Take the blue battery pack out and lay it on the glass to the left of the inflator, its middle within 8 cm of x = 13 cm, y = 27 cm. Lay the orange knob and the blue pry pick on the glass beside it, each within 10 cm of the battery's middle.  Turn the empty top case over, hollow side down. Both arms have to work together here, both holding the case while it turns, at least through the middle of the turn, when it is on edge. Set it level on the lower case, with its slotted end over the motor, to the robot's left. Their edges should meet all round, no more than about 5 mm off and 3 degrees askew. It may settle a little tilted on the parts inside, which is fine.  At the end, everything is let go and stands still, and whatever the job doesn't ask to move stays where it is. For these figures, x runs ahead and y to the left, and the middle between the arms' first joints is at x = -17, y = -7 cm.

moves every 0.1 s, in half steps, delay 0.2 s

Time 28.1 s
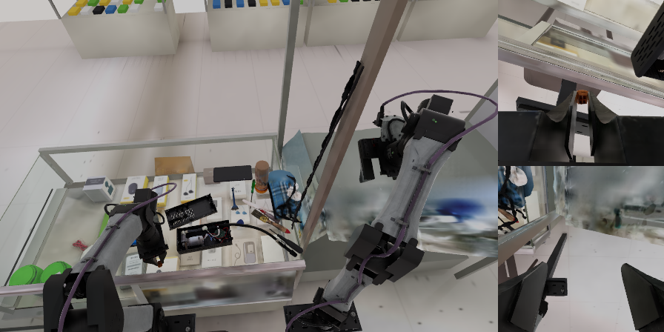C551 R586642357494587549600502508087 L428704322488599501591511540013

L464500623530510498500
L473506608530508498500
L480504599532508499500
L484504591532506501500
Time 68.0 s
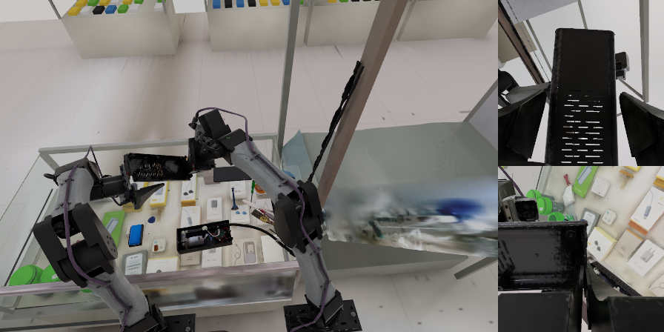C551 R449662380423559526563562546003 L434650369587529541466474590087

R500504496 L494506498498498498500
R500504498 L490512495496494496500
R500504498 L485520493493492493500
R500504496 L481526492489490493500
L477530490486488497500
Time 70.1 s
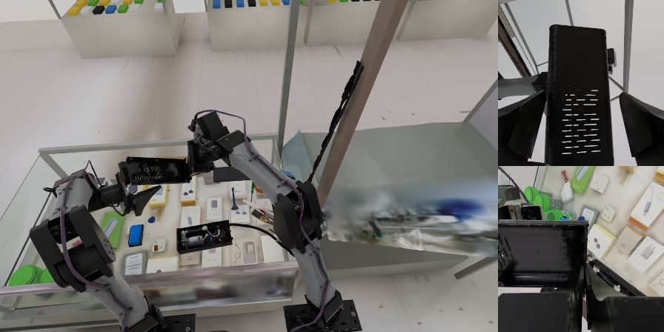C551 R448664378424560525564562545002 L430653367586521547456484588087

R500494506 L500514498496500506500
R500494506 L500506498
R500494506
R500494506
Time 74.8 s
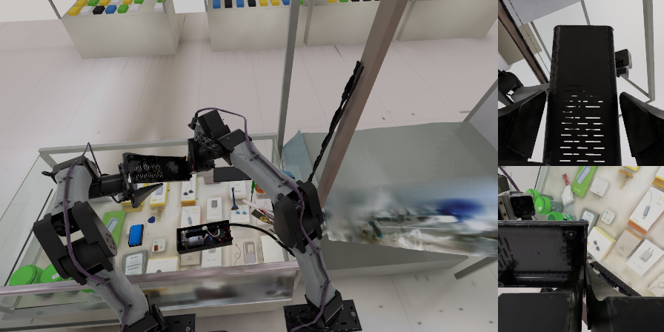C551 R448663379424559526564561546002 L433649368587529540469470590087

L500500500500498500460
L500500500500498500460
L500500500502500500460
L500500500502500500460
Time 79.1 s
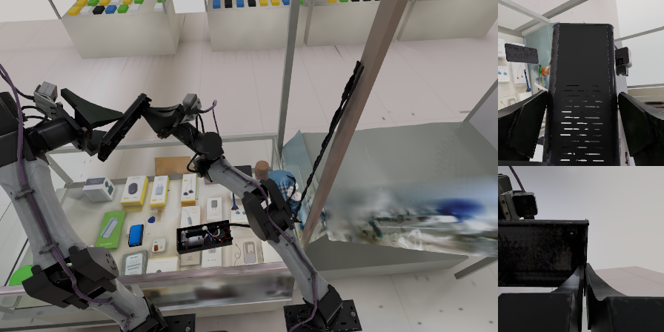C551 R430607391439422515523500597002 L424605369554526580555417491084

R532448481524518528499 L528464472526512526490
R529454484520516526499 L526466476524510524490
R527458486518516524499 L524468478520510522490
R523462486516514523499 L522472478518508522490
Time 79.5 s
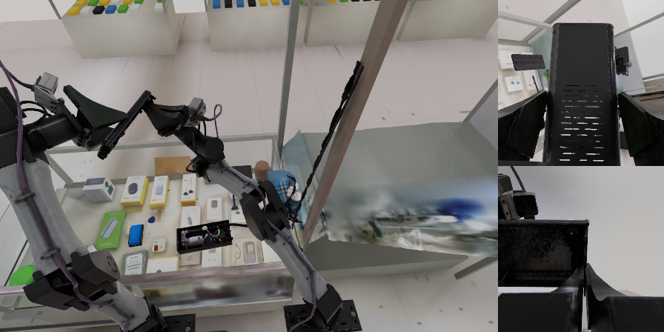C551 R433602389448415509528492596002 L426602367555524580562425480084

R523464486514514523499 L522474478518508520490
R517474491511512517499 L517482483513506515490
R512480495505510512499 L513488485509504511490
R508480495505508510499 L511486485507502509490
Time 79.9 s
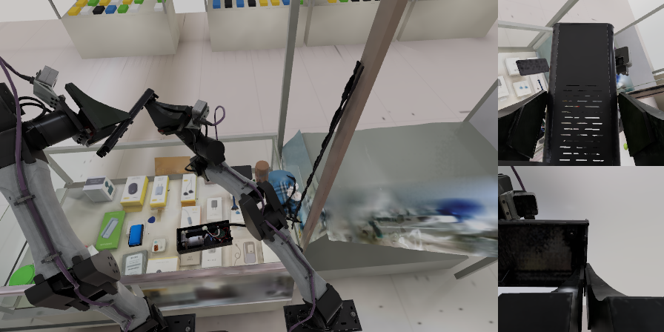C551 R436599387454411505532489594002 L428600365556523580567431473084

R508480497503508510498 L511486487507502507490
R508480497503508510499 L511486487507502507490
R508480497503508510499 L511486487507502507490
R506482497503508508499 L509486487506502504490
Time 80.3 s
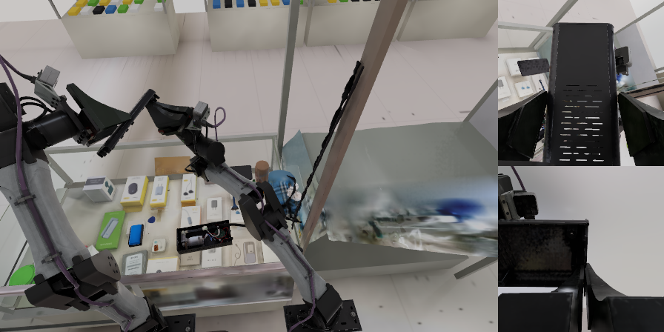C551 R436599387456410504533488594002 L428600365556523579568432472084

R506484498502508506499 L507488491
R504490502500506504498 L504494494
R502496506 L504498496
R500496506
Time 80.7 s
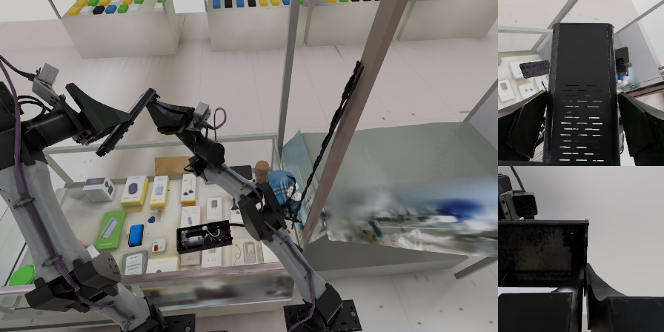C551 R437597385459409503534487593002 L429599364556522580569435470084

R500498506
R500498506
R500500506
R500500506
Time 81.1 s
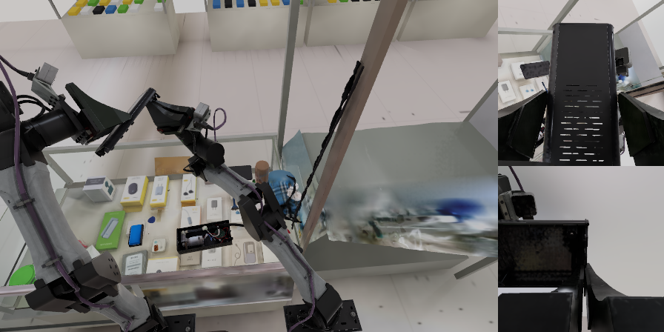C551 R437597385459409503535487593002 L429598364556522580570435469084

R500500506
R500502506
R500502506
R500502506
R500502506498502498529
R500502506498502498529
R498502504498498498520
R495502492502492496500
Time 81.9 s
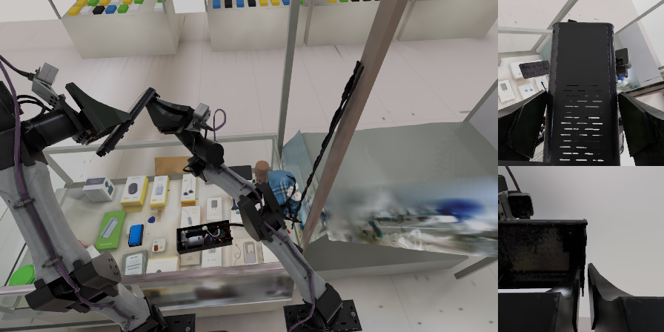C551 R438597387461408506540490591029 L429599364556523580569434470084

R493504491502490496500
R495502490502490496500
R495502492502492496500
R495502492502492496500
R497504494500494496500 L496496504
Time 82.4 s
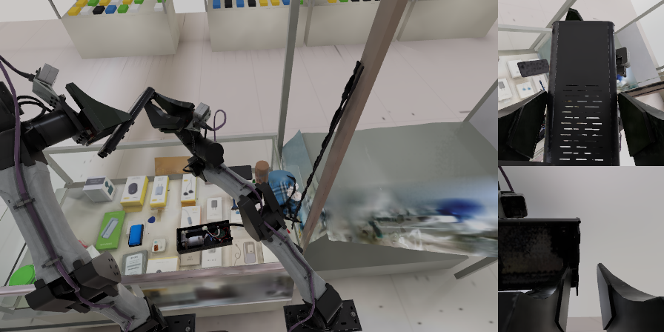C551 R438597387461408507539490591030 L430599364556523580568433471084

R497504494500496494500 L492492503
R500508494501498490500 L488488505
R504510496499500488500 L481488512
R511506493497500486500 L479494516
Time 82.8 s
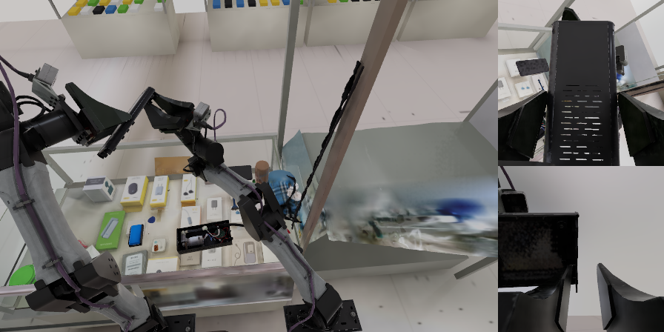C551 R437598387459409507537490592030 L430597362556523579568433472084

R515506487497500484500 L483492513508500505490
R523510488494504479500 L485490507509500507490
R529512488492506477500 L485488507511500507490
R535512489488508475500 L485488509513500507490
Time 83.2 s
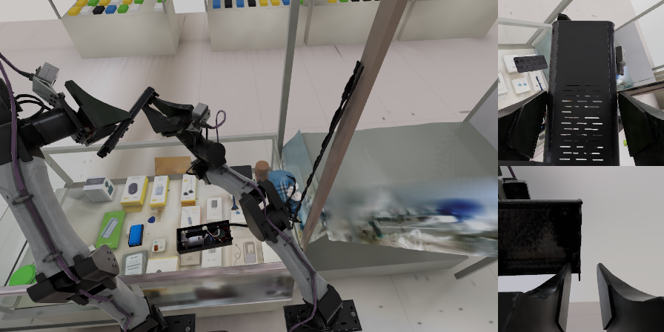C551 R436602387450414512536493593030 L430598363557525578567430474084

R541502487488510477500 L481492512511498507490
R547494486488514477500 L483494513511498507490
R549492484486518475500 L485496513507498507490
R549500484482520472500 L485500511506498504490
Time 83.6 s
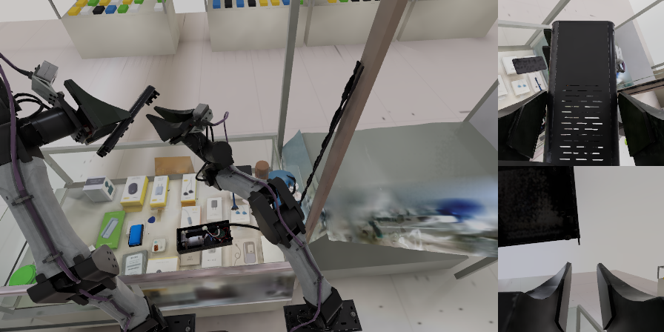C551 R439610387435428526536501593030 L430597363558523578567432470084

R549508486480520470500 L487502507
R551518484479522468500 L489510509502500504490
R555528486475524468500 L491518513
R559536487473526468500 L492536519500506506490
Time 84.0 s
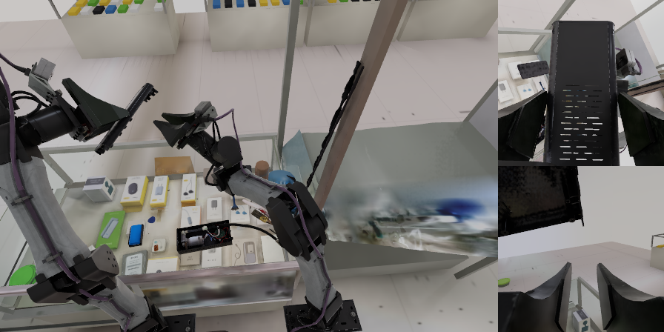C551 R442613384426443537540507591030 L429596364557522579569435468084

R563538485473526468500 L492552527499508510490
R566542481475528468500 L493572534501514514490
R566548477475526468500 L497584538505518518490
R551534484486522477500 L500568530505514516490
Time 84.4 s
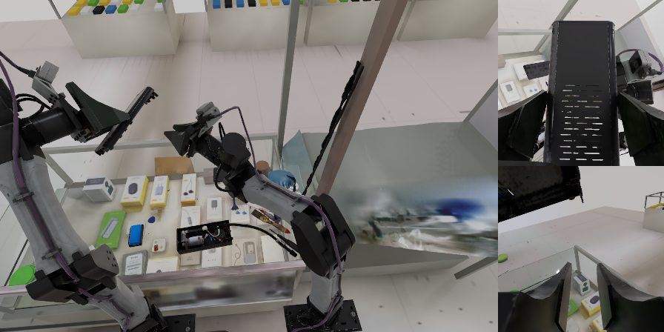C551 R449620380421466551549515586030 L427602367558524578571439466084

R549532486488522479500 L508568529507518517490
R549532484490520479500 L512570527510520519490
R552534478488520477500 L514580527510522521490
R555524470490518479500 L516588525508522521490
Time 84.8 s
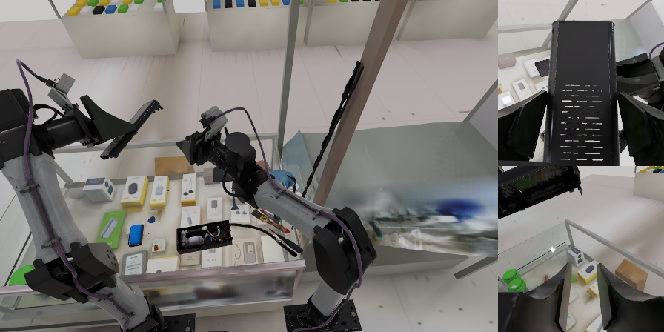C551 R455628378421486560557519580030 L425613371561527575574446460084

R555522466492518479500 L518588524512524521490
R553526466492518479500 L518590522512524521490
R553532466490518477500 L523594518512524519490
R555534468490518475500 L525592514512526519490
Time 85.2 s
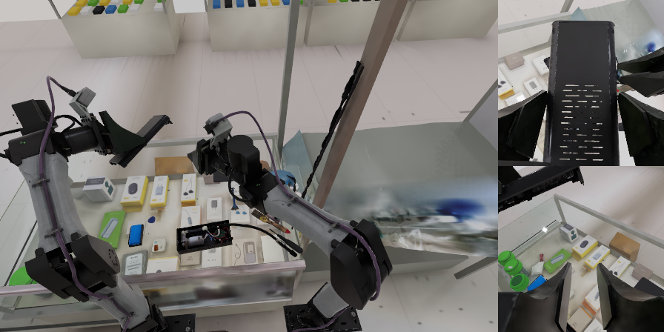C551 R463635372425505566565521573030 L426629375565531569574456449084

R557536469490516475500 L527592510512526519490
R559538467490516475500 L530588504515526517490
R559538465490516475500 L532592501513526517490
R559538465490516475500 L534594497513528515490
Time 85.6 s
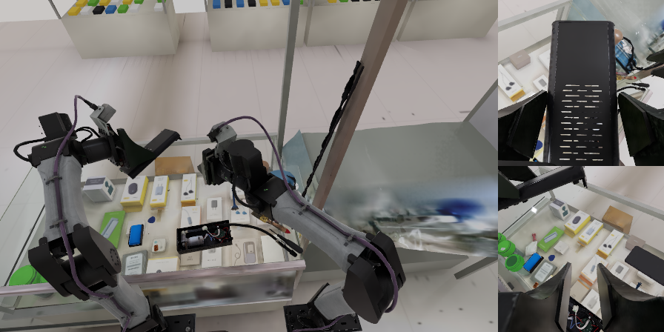C551 R469642367430521568571520567030 L427642377569533564573465440084

R559538465490516475500 L537588491515528515490
R561540465490516475500 L537590487515528513490
R561540465490514475500 L539592485513528511490
R563540465490514475500 L542586479515528511490
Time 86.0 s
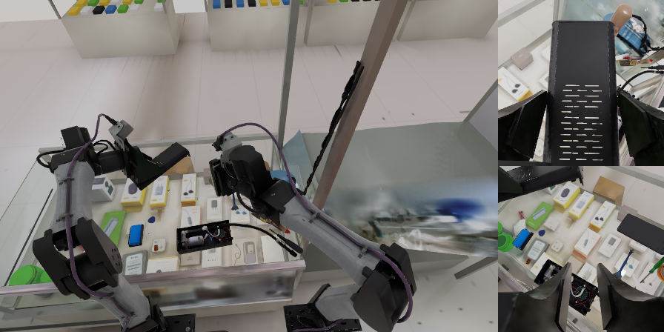C551 R477649361438538568577517561030 L431657376573536558568475431084

R563540463490514475500 L544584478515528511490
R561540463490514475500 L544584474513528509490
R559538465490514477500 L545574470513528507490
R555532468492514479500 L541566469512526505490
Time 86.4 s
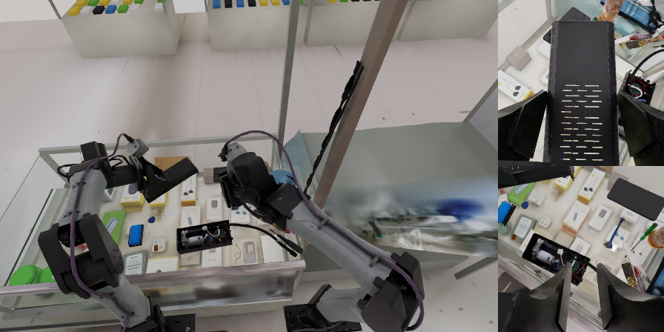C551 R486657353448555566582511556030 L435672373577538551559487421084

R548528474494514481500 L539558469508522503490
R536518483497512488500 L534542475504518500490
R531512489501510490500 L532534477502516498490
R527508492503510492500 L532530477500514498490
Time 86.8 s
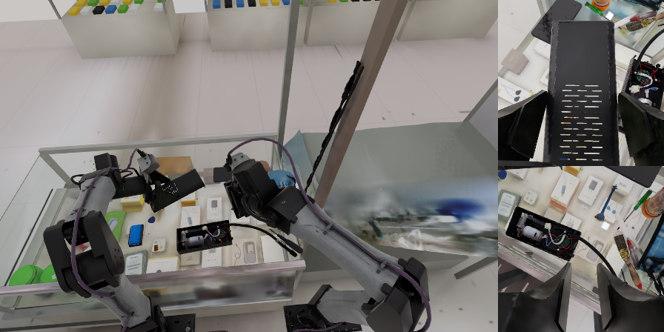C551 R492662349456565563585507552030 L438680371579538547553495415084

R525504494504508494500 L532532475498512496490
R520502496506508497500 L532530473496512496490
R518502497506508497500 L528522476496510496490
R512500501508506499500 L526514480495508494490
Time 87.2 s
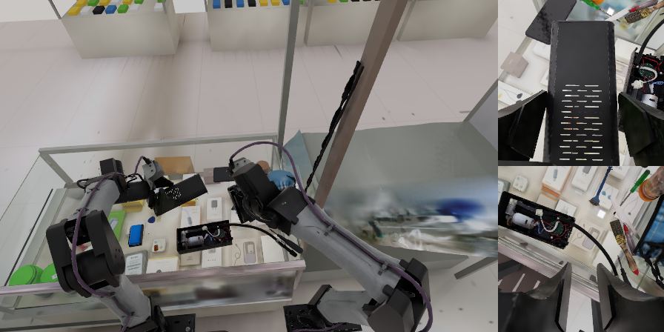C551 R496665346461569561587504550030 L439684369580538546550499413084

R510498503508506499500 L526514478493508493490
R512500503508506499500 L528516474493508493490
R514500501506506498500 L530518472493510493490
R510498503508506501500 L528516474491508493490
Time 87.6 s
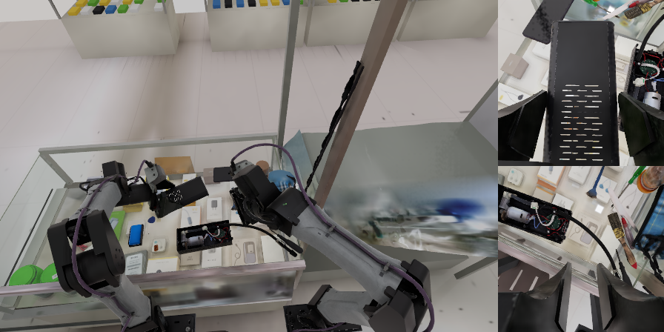C551 R497666345464571560587503549030 L440685369581538545548502412084

R507496507510506501500 L526508478491508493490
R503492508512504503500 L524506480491506491490
R503492510512504503500 L524506480489506491490
R501492510512504503500 L524506478489504491490
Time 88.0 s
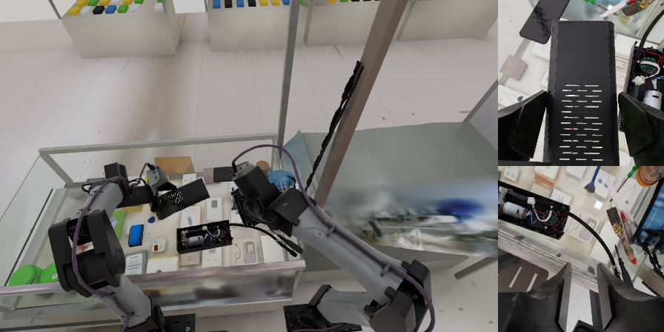C551 R498666344465573559588503548030 L440687368581538544547504412084

R501492510512504503500 L524506478487504491490
R499490512510504503500 L520506482489504491490
R495488514510502505500 L513500487491502493490
R493490511508502505500 L507502489492500495490
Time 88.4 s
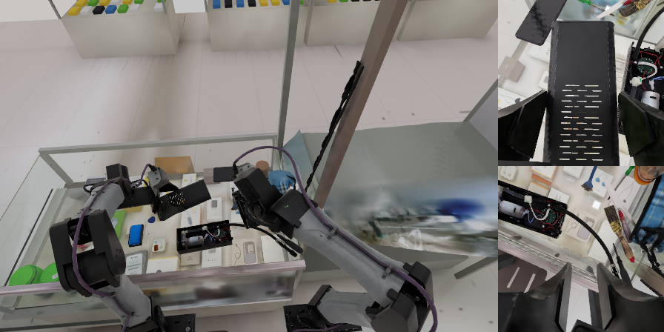C551 R499667344467572561588501547030 L442687367582538542545502411084

R493494507506500504500 L505502492494500498490
R496496504 L502502494
L502502496
hold
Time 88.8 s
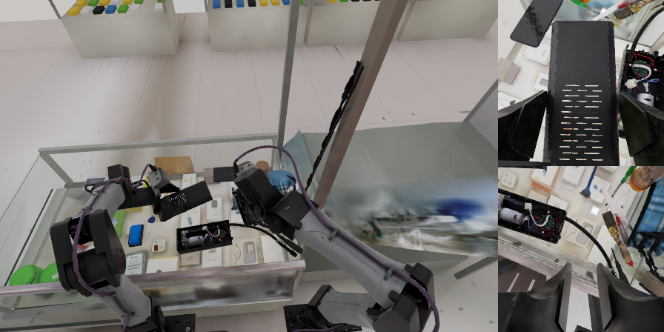C551 R499665345466569564589501547030 L443687366583537541545500410084

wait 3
L505504492498502500490
L511506485500506502490
L525512468500512504490
L536518453502518506490
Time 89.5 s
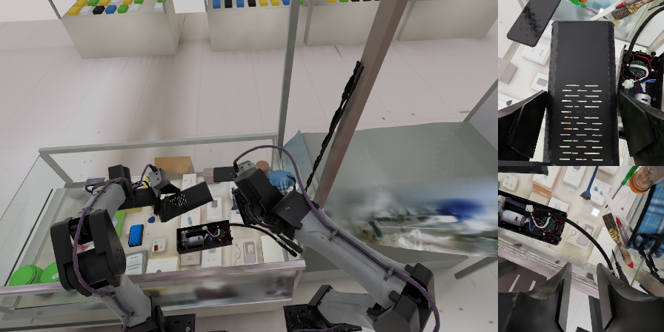C551 R498665345465569564588501547030 L445688365584537539543497410084

L545520439503524508490
L548518434505526512490
L530504452509520513490
L524502458513516513490
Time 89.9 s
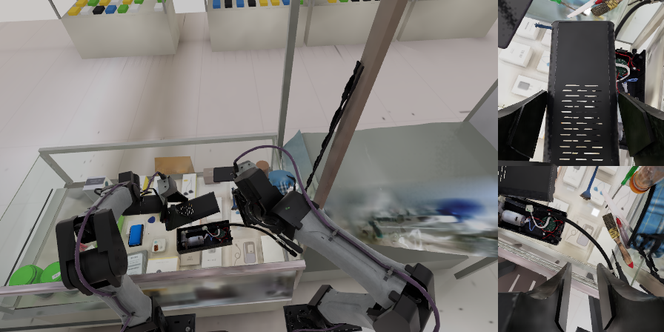C551 R498665345465569564588501547030 L452693357588538529534492406084

L519504461513514513490
L519508463511514513490
L514512473513512513490
L507512483513508513490
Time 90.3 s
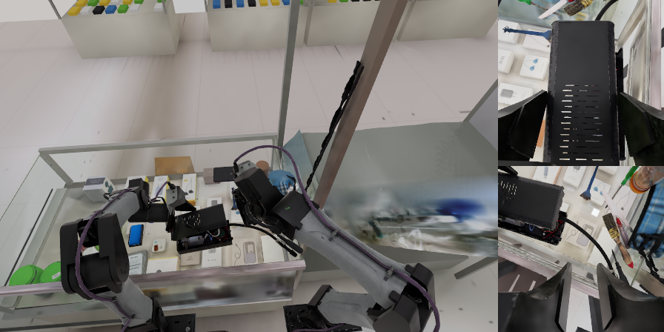C551 R498665345465569564588501547030 L458695349589539521526492404084

L505512486515506513490
L502508496517506513490
L498506504517504511490
L495508508515502511490
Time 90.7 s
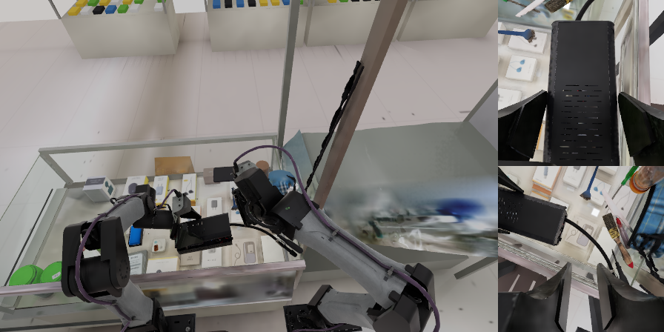C551 R498665345465569564588501547030 L460698344590541517523492403084

L493510507515502511490
L496510506515502511490
L493508509515502509490
L491508511513500509490
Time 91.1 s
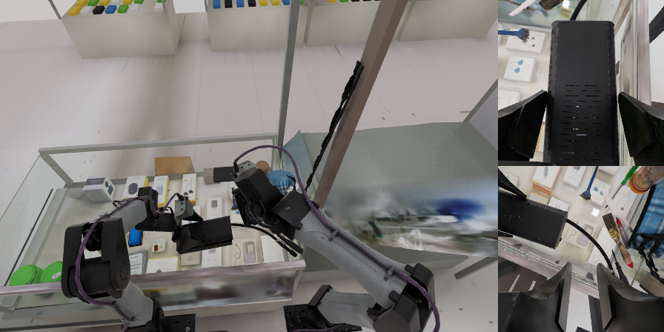C551 R498665345465569564588501547030 L461700344590541517522493403084

L491502513513500509490
L491502511511500509490
L491500511511500509490
L491500511511500509490
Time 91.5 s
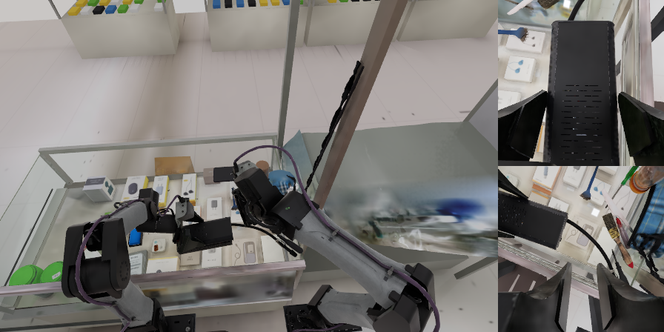C551 R498665345465569564588501547030 L461701344590541517521494402084

L491500509509500509490
L491498509509500509490
L493498509509500507490
L493496507507500507490
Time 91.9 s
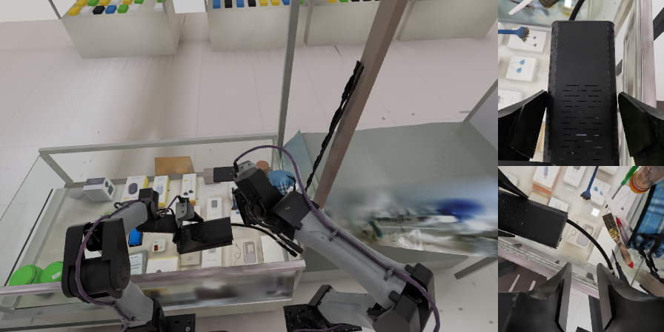C551 R499665345465569564588501547030 L461702344589542518522496402084

L496496506506500504490
hold
hold
hold
